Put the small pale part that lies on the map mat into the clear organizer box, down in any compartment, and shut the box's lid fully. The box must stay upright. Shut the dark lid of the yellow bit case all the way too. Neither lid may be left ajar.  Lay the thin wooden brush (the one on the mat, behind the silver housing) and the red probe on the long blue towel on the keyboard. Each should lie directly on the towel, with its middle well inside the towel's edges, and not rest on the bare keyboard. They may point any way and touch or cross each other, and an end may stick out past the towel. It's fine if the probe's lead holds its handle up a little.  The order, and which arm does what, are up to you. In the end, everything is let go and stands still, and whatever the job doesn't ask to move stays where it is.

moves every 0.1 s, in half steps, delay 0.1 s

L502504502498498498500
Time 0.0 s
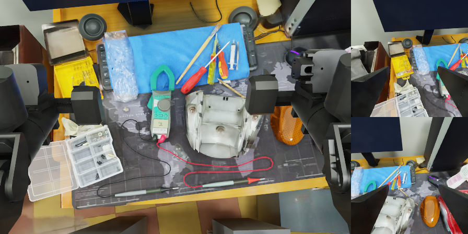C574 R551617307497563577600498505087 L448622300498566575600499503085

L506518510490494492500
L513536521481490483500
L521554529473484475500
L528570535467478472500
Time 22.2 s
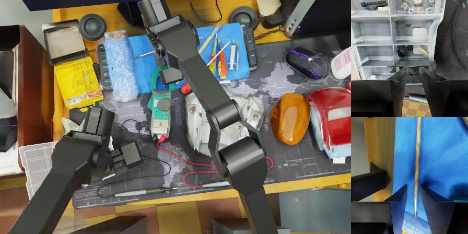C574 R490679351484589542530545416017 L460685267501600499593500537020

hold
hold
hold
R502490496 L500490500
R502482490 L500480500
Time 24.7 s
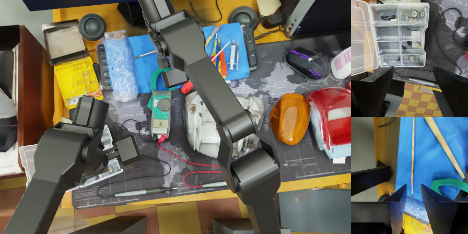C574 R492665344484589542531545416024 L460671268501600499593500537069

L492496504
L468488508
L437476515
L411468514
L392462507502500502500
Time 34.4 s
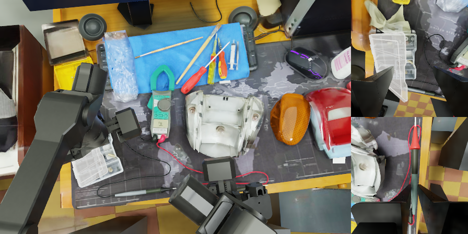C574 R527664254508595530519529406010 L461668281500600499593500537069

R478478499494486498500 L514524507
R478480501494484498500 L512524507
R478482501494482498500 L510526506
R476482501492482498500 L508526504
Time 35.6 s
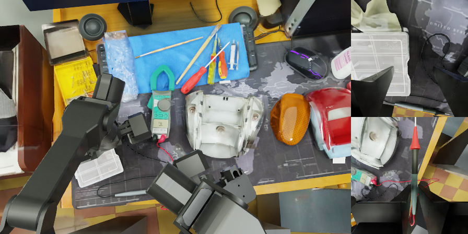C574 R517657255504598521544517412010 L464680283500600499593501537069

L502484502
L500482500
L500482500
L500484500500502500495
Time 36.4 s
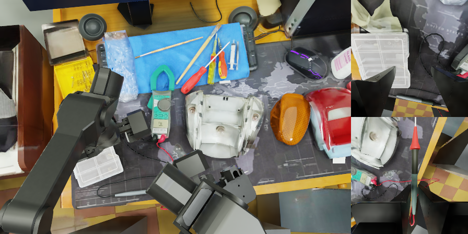C574 R517657255504598521544517412010 L464675283500600498593501537058

L500488500502500498490
L500490500500498500495
L500490502500500500492
L500490500500500500491
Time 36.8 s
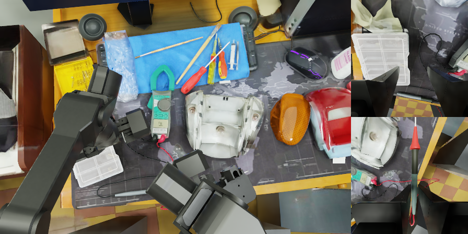C574 R517657255504598521544517412010 L464672283501600499593500537046

L500492500500500500495
L500490500500500500490
L500490502502500500490
L500490502500500500492
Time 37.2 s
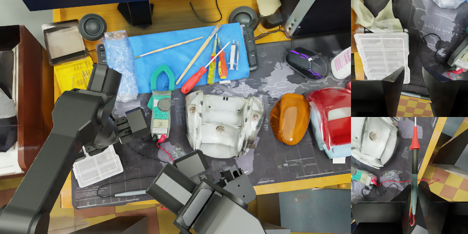C574 R517657255504598521544517412010 L464671283501600498593500537026

L500490502
L500488500
L500492500
L500494500
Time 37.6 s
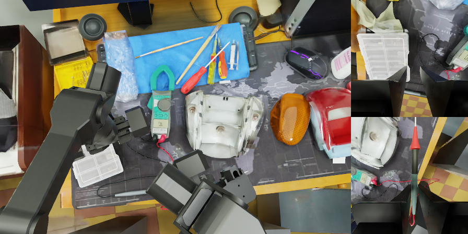C574 R517657255504598521544517412010 L464669283500600498593500537023

hold
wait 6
L497500514504500500500
L486504549512502501500
L465506594524506503500
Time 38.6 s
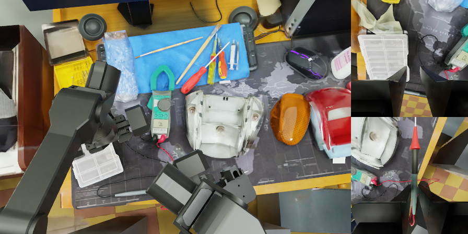C574 R517657255504598521544517412010 L464669286501600502593499537023

L441508635534508506500
L416504662539508512500
L392504671543508518500
L370502668543506524500
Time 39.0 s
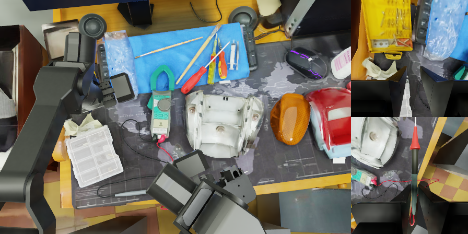C574 R517657255504598521544517412010 L448671317495596528595496530023

L355500651541504528500
L350494629537502530500
L361494600529502527500
L391496569521500523500
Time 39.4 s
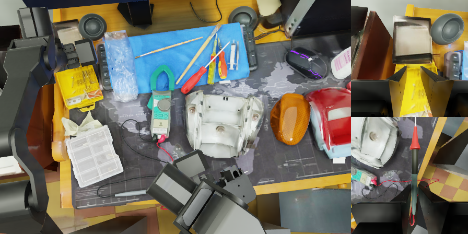C574 R517657255504598521544517412010 L419673343480584551596506528023

L432498539511500515500
L473502515504500506500
L494502502
hold
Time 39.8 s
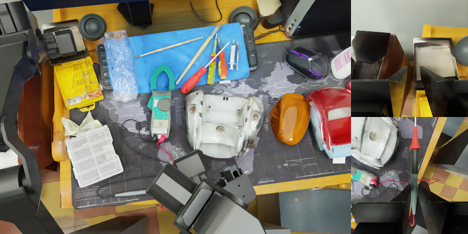C574 R517657255504598521544517412010 L411673348475579555595511528023

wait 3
R498500504
R490498508500496500500
R479490517500490502500
R469486527498484504500
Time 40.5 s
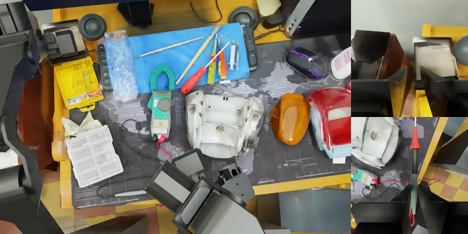C574 R515656256503598521546517413010 L411673348475580555595511528023

R462486536498480504500
R452484544498474504500
R445482553498470506500
R443482561500468506500
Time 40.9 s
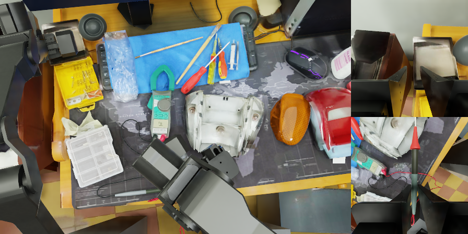C574 R506653265496598518560517422010 L411673348475580555595511528023

R441484571502464508500
R438486579504462508500
R440488585506460508500
R442492591508458508500
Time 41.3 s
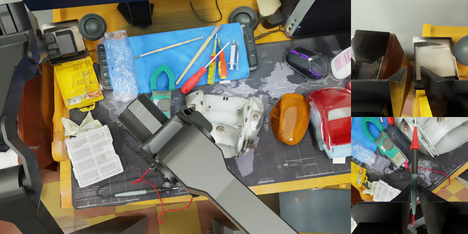C574 R494651280486597517576522439010 L411673348475580555595511528023

R445496598512458509500
R451498602514456509500
R459502602516458507500
R465506600518460507500
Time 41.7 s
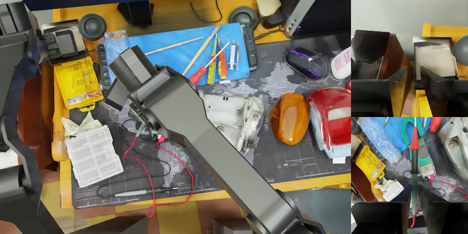C574 R483651300475595519589530467010 L411673348475580555595511528023

R471510597518462507500
R478510593518462505500
R482512587518464505500
R488514580518468503500
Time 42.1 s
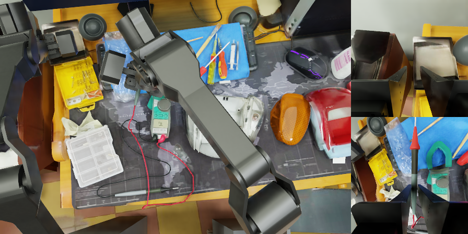C574 R478654319466591522593536494010 L411673348475580555595511528023

R493512570518472503500
R497510560516478503500
R498510546514482503500
R500508534510486500500
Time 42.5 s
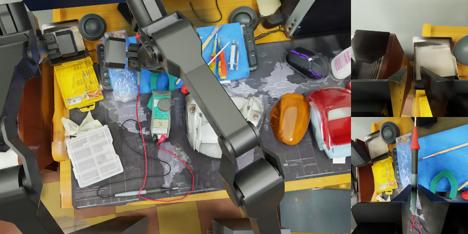C574 R477657331460588525591538513010 L411673348475580555595511528023

R501504520506492500500
R498500508
hold
hold
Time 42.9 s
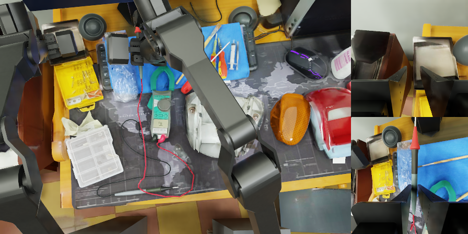C574 R477658333459587525591538518010 L411673348475580555595511528023

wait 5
R500510502 L500504504
R500522504498500498500 L500510506
R500530504 L500514506
R500530504496500498500 L500516504
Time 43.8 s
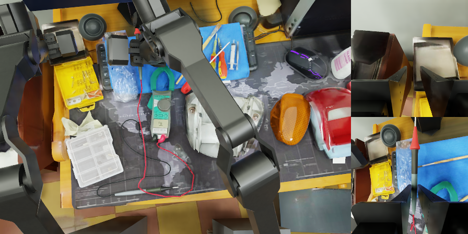C574 R477661334459588524591538517010 L411674349475579555595511528023

R500530504 L498516502
R500530506496500498500 L498516504
R500530506 L498514504
R500530504 L498512504
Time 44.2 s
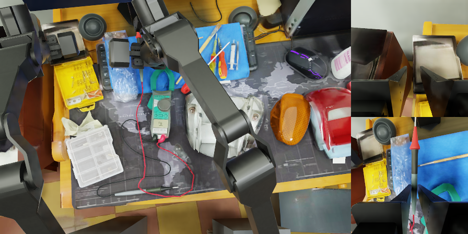C574 R477667335460589522592537516010 L411677349475580555595511528023

R498530504496498500500 L498510504
R500530506 L500510504
R500528504496500498500 L500512502
R500528504 L500512502
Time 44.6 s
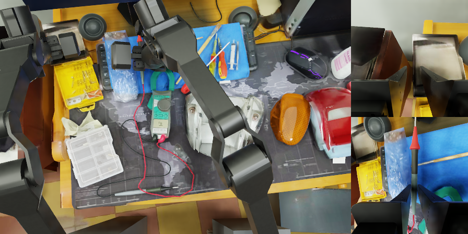C574 R477673336460589520591537516010 L410679350475579556595511528023

R500526502496500496500 L500510502
R500524500494500496500 L500510502
R500524498494500496500 L500510502
R500522500494500496500 L498510504
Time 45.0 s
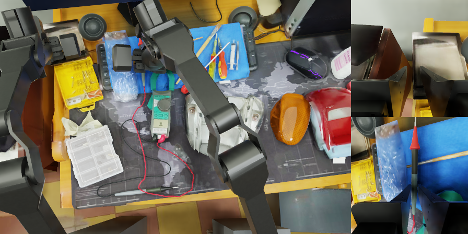C574 R477678336462591518592535515010 L410681350475579555595511528023

R500514500496500498514 L500508502500500500495
R500506500498500498513 L500504500500500500495
R500502500500500500508 L500502500500500500490
L500502500500500500492
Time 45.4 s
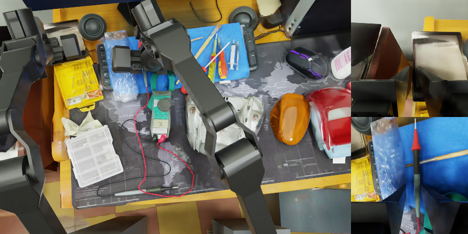C574 R477679336464592516593534514018 L410682351475579555595511528015

L500502500500500500492
L500502500500500500496
L500500500500500500495
hold
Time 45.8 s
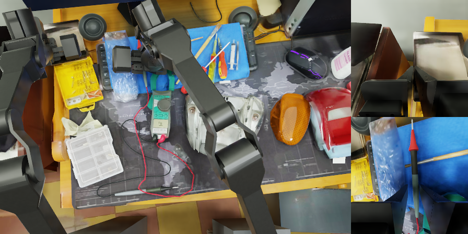C574 R477679336463592516593535514021 L410682351475579555595511528001

hold
hold
R504490496 L500496500508500504505
R508480494 L500492500516502507500
R510474494 L502488498524504509500
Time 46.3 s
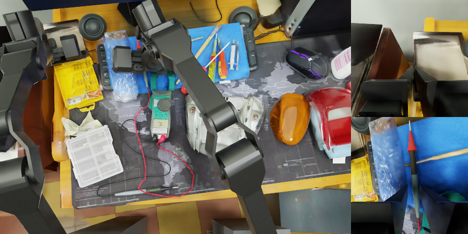C574 R478678335464592516593534514021 L410681350473576559595512528001

R508472496 L504484498529504511500
R506474494502498500505 L504482498533504514500
R506474492502498502505 L504480496535504514500
R504474492502500502507 L504482494535506514500
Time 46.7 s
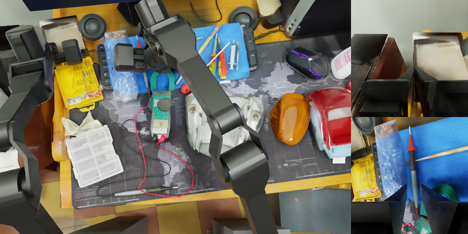C574 R479673334463592516593534515026 L410678350469558575595514528001

R502474492 L506482494537506514500
R502476494502500502506 L506484494531504512500
R502480494 L504488494524502509500
R502484496 L502490494520502507500
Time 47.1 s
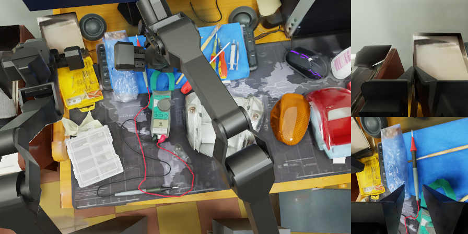C574 R480669333462591517592535515032 L411675349468538587595515528001

R502488496502500500500 L502492496516502507500
R500488496 L504494496514502507500
R502490498502500502500 L504494496514502505500
R502488498 L502496496514502505500
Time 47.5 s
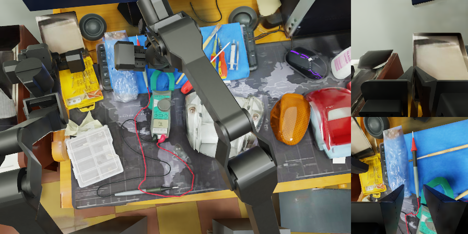C574 R480667332462591518592535515032 L412674348468527591594516529001

R502488498 L502496496514502505500
R500488498 L502496496512502505500
R500490498 L502496496510502504500
R500490498502500502508 L502496496510502504500
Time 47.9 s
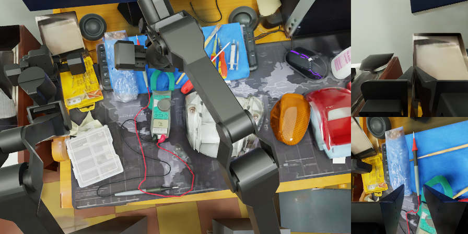C574 R481665332462591518592536515032 L412673348468518593594517529001

R502488498504500502508 L502496494510502504500
R500490498 L502496496512502505500
R500490498 L502496496512502505500
R502488498 L502496496512502505500
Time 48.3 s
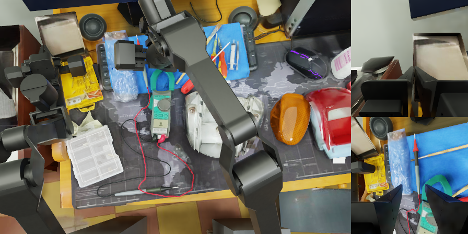C574 R481663331461590519592536516039 L413672347469510595594517529001

R502490498 L502496496510502502500
R502490500
R500496500
R498496502
